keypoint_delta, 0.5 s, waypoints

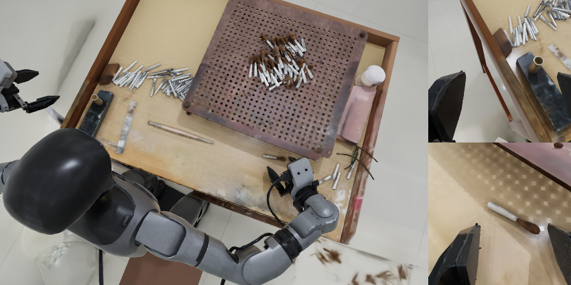R 186 722 105, -36 58 73, 91 4 42, 59. L -396 610 278, 60 57 56, 69 -1 -72, 80. Camera 749, 1 97 22, 100 -1 0

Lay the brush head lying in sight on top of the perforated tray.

R504500506500497499490494500 L500500500
